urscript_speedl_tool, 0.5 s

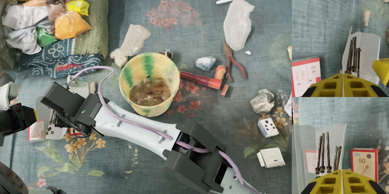R -262 790 267, -49 83 27, 87 49 7, 0. L -354 771 259, 46 80 40, 85 -53 8, 0. Camera 875, -5 93 38, 100 5 0

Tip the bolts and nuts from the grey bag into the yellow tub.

speedl(in_tool([0.109, 0.029, -0.195, -0.01, -0.08, 0.06]), a=5) # right
rq_move(255) # right
speedl(in_tool([0.064, 0.210, -0.060, 0.03, -0.09, -0.04]), a=5) # left
rq_move(255) # left
